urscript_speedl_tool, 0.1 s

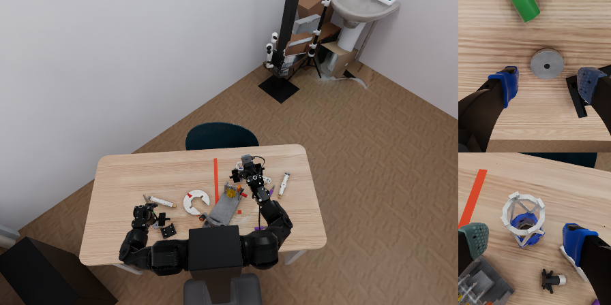R 58 1190 606, -19 71 68, 96 -1 27, 73. L -368 1308 367, 1 100 -1, 100 0 5, 59. Camera 1334, -1 86 51, 100 1 0

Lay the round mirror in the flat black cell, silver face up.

speedl(in_tool([0.000, 0.000, 0.000, 0.00, 0.00, 0.00]), a=5) # right
rq_move(57) # right
speedl(in_tool([0.003, -0.001, 0.030, 0.00, 0.01, 0.06]), a=5) # left
rq_move(94) # left
